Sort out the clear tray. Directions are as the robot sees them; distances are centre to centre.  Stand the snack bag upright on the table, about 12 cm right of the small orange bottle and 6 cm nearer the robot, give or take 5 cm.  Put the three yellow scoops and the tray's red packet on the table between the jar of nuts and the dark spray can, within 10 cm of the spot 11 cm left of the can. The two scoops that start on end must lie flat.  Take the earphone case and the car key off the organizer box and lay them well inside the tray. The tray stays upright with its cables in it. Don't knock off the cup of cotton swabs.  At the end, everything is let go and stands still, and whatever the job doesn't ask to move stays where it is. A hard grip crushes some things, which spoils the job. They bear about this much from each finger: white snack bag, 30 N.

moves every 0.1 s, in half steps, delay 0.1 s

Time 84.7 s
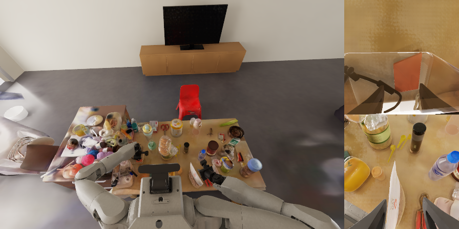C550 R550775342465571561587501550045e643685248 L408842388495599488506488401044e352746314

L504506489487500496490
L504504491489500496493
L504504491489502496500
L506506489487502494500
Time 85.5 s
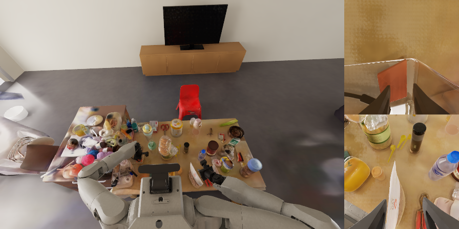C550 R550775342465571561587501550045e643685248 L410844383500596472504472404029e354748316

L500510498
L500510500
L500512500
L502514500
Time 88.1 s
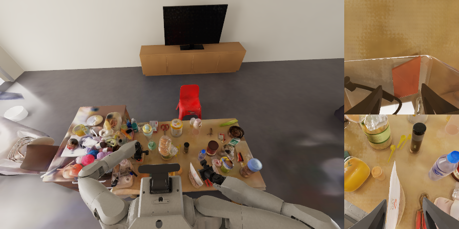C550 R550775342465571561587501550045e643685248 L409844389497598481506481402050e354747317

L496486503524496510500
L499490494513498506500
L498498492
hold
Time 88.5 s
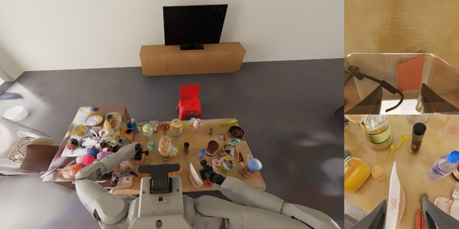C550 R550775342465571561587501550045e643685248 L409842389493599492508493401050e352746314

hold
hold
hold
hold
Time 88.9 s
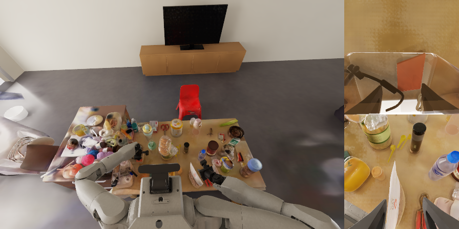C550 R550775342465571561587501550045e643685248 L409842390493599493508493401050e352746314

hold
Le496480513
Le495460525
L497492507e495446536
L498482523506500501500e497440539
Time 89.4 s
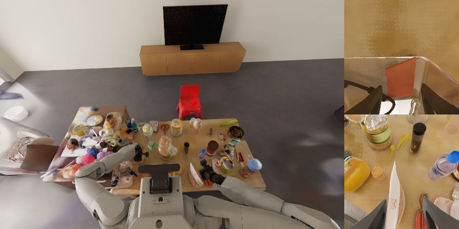C550 R550775342465571561587501550045e643685248 L409844387493599490508490401050e351743316

L501486516e500434543
Le502448534
L497502494
L491506494
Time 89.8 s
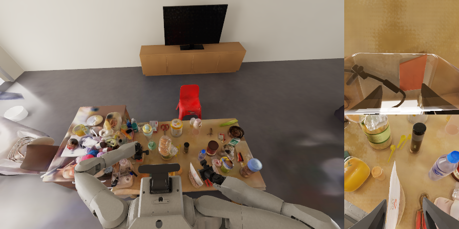C550 R550775342465571561587501550045e643685248 L410841391493600493508493401050e351735321

L492508489
L495504493
hold
L499496506
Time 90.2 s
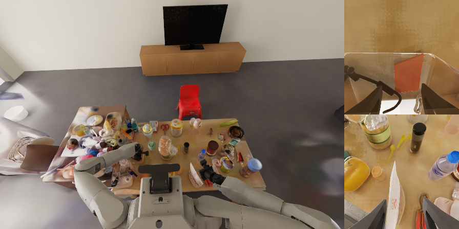C550 R550775342465571561587501550045e643685248 L409842389493599492508492401050e351734322

hold
L499504494
L499504494
hold
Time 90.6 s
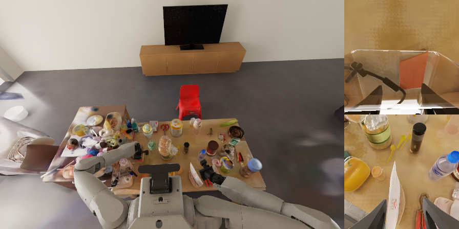C550 R550775342465571561587501550045e643685248 L408841390493599493509493401050e351733323

hold
hold
L504506489495500497500
L508510480493500493500
L506514480493498495500e499530482
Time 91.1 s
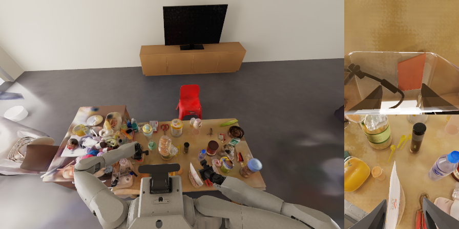C550 R550775342465571561587501550045e643685248 L409842389495599491508492401050e351733322

L503516483494498499500e502538479
L495524487
L492530481
L497524493500500502500
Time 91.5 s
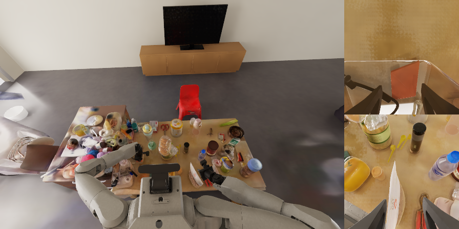C550 R550775342465571561587501550045e643685248 L411844387496599488508489401050e352738320

L498520500504500501500e503540475
L502518500508500500495e499546465
L500524492510500500495e497542462
L493528475502500502492
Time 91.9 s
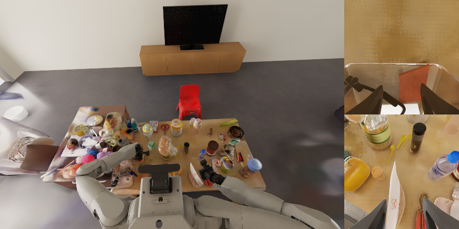C550 R550775342465571561587501550045e643685248 L411846390496600494508495400047e352743317

L493518475498500502492
L497512482496500501492
L497512486496500501492
L498512488498500500492
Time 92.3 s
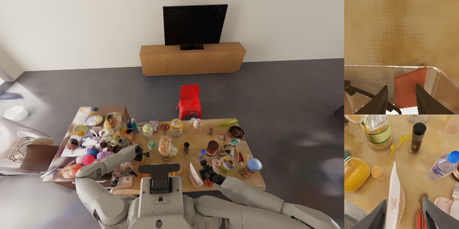C550 R550775342465571561587501550045e643685248 L411847388496600495508496400034e351745315

L494512491498500502492
L495512493500500502492
L493510495500500502492
L493512493500500502492
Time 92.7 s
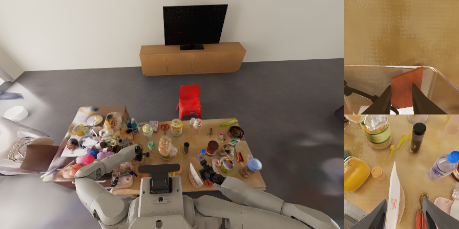C550 R550775342465571561587501550045e643685248 L411847387497600494508495401025e351745315

L495512493500500502492
L494512491498500502492
L496512489498500502492
L495512487496500503493
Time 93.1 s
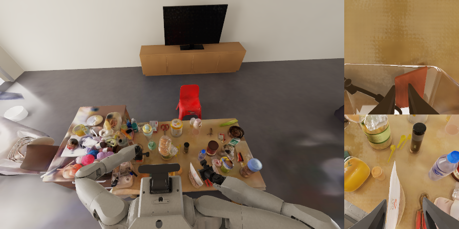C550 R550775342465571561587501550045e643685248 L411847389496600496508496400015e351745315

L495512485496500501494
L497514484496500501495
L495514483496500501495
L497512484
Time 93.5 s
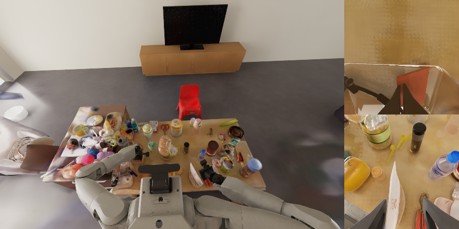C550 R550775342465571561587501550045e643685248 L410847389496600497508497400002e351745315

L497512484
L497512484
L497512484
L499504482487500496500
L498496480480500492500
L498492478477496484500
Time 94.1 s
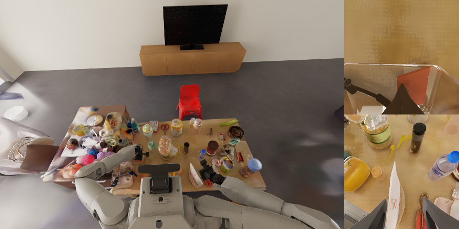C550 R550775342465571561587501550045e643685248 L410847387498600492508492401000e351744315

L498486490479496477500
L501480496483496473500
L495476505488496472500e490506480
L495462505498494478500e480498471
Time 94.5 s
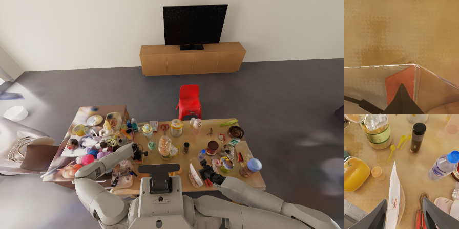C550 R550775342465571561587501550045e643685248 L412843384518596476506475403000e350744313

L496458499505492485500
L497442496511492494500
L501428504516492499500
L502418512521492502500
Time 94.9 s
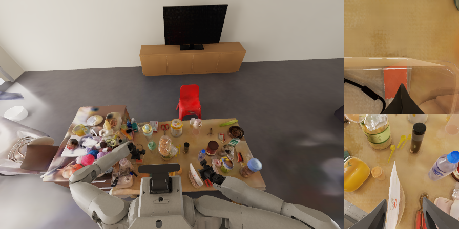C550 R550775342465571561587501550045e643685248 L411836383524595481509478403000e346742308

L504412520523490502500
L500444512513494502500
L499478504
L499496504
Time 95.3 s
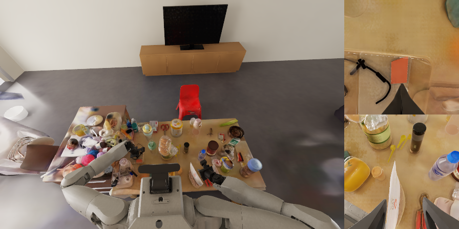C550 R550775342465571561587501550045e643685248 L412823385524597493514489402000e341737303

hold
L501498504
L501498504
L501496504
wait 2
Le497482507
Le495466515
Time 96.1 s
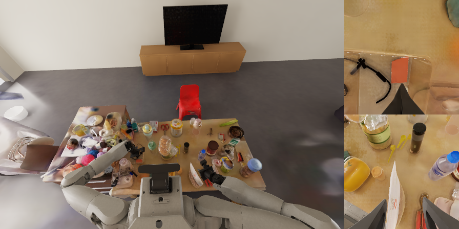C550 R550775342465571561587501550045e643685248 L412824385524597493514489402000e341736304

L499492506e494456522
L499484516e495452525
L498488513e497448527
Le497444527
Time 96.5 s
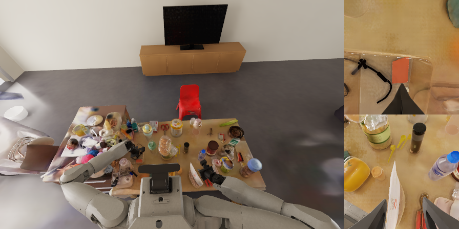C550 R550775342465571561587501550045e643685248 L412823386524597493514490402000e340730307

L497504496e499442529
hold
L494496503
L494500501
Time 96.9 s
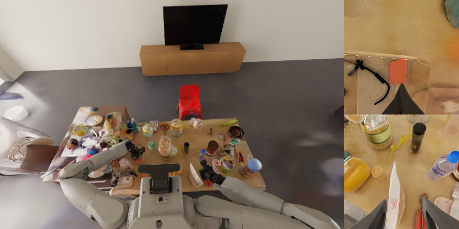C550 R550775342465571561587501550045e643685248 L413822386524597493514490401000e340724311

L494510491
L496508491
L497506494
L500502498
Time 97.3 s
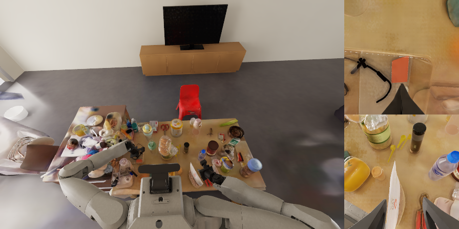C550 R550775342465571561587501550045e643685248 L412824385524597493514489402000e340722311

hold
hold
hold
L499510496498502502532
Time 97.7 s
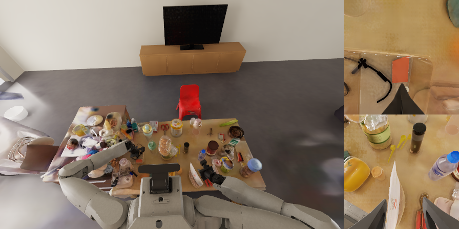C550 R550775342465571561587501550045e643685248 L412823386524597493514489402000e340722312

L497514496495504505532
L498512498495504505524
L500510500495504507505e508532498
L498510500495504507500e509540494
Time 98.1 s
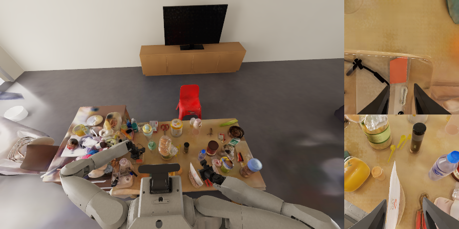C550 R550775342465571561587501550045e643685248 L412825385521597490512487402031e341723313

L497518496495502507500e509540494
L494534479489502506500
L496532478489502506500
L497516496495502505500
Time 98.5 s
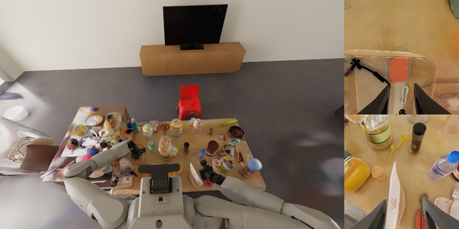C550 R550775342465571561587501550045e643685248 L411829383516597485510483402031e343729313

L501508504497504507500e510532498
L498510502495504507500e511540496
L499518496495502507500
L498534478489502506500
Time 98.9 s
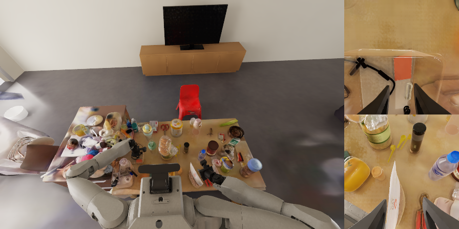C550 R550775342465571561587501550045e643685248 L411828387512598485508484402031e345732314

L499526482489504506500
L498512500495504505500e512526500
L499506506497504507500e512528498
L498514500497502507500
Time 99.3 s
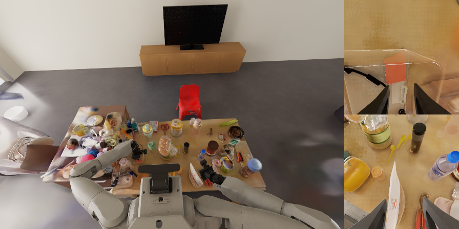C550 R550775342465571561587501550045e643685248 L411831385508598479506479402031e347736315

L500500500500500500500
L500500500500500500500
L495498505
L497498505
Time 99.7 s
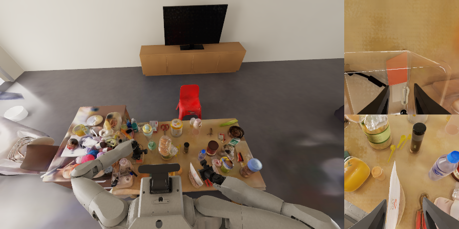C550 R550775342465571561587501550045e643685248 L411833385506597478506478403031e348738316

L498498498500500500506
L497500494500500500506
L498500498500500500512
L497498505500500500510
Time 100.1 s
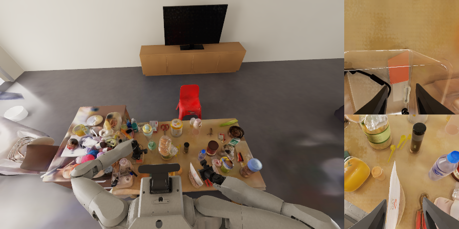C550 R550775342465571561587501550045e643685248 L411833385506598479506478403038e348738316

L498496509500500500514
L498496511500500500510e506514499
L496496513500498502513e506514499
L500500510500498500509
